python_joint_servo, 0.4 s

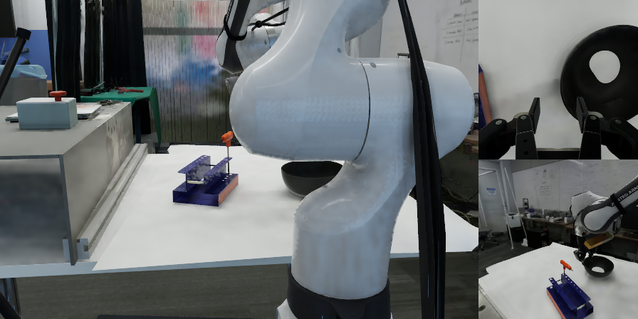R joints 7 25 0 -102 -12 124 26, 635 44 113, -4 -17 -98, -21 -96 17, 46. Camera -444 99 358, 97 4 -25, 4 -100 0
arm.servo_j([0.128, 0.435, -0.005, -1.781, -0.210, 2.156, 0.451])
arm.gripper.move(0.046)

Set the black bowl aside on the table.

arm.servo_j([0.117, 0.445, -0.004, -1.793, -0.217, 2.186, 0.417])
